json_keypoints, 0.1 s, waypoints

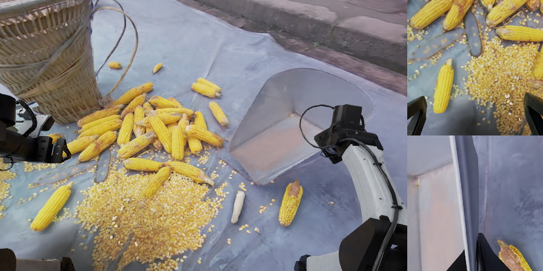R 362 -478 253, 58 -37 -73, -79 -47 -39, 3. L 277 399 305, 47 1 -88, 1 -100 -1, 98. Camera -119 -35 798, 70 -2 -72, -1 -100 2
{"right": {"points": [293.0, -433.3, 340.2, 371.3, -472.3, 257.3, 352.9, -483.0, 248.2]}, "left": {"points": [219.9, 397.6, 411.1, 276.9, 339.5, 304.9, 276.2, 457.7, 305.8]}}

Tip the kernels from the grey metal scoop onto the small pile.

{"right": {"points": [317.2, -461.3, 342.1, 405.6, -479.5, 262.5, 392.2, -490.5, 252.5]}, "left": {"points": [219.8, 397.5, 411.2, 276.9, 339.5, 305.1, 276.2, 457.7, 305.9]}}
